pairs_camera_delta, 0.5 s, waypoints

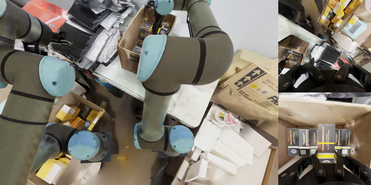R 111 -377 897, -2 39 92, 42 -84 36, 60. L -314 -194 572, -5 -10 99, -100 3 -5, 87. Camera 871, 2 -38 -92

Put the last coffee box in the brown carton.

R: position x=-1 y=+22 z=+55 rotation rx=-0.1 ry=+0.0 rz=+0.0 grip=-2 | L: grip=+1
